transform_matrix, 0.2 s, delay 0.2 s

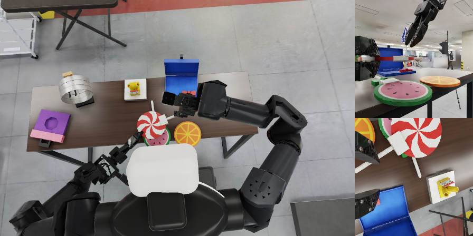R 446 -60 149, 35 30 -89, 91 -32 26, 51. L 346 115 95, 64 -77 0, 0 0 -100, 7. Camera 38 -32 1269, 30 -2 -95, -11 -99 -1
right matrix: 0.206 0.912 0.354 0.446 0.899 -0.319 0.301 -0.060 0.388 0.257 -0.885 0.149; gripper: 0.051
left matrix: -0.771 -0.004 0.637 0.346 -0.637 0.000 -0.771 0.115 0.003 -1.000 -0.003 0.095; gripper: 0.007

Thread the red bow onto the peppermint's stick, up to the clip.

right matrix: 0.466 0.765 0.444 0.470 0.755 -0.606 0.252 -0.077 0.462 0.217 -0.860 0.134; gripper: 0.066
left matrix: -0.771 -0.005 0.637 0.346 -0.637 0.001 -0.771 0.115 0.004 -1.000 -0.004 0.095; gripper: 0.000
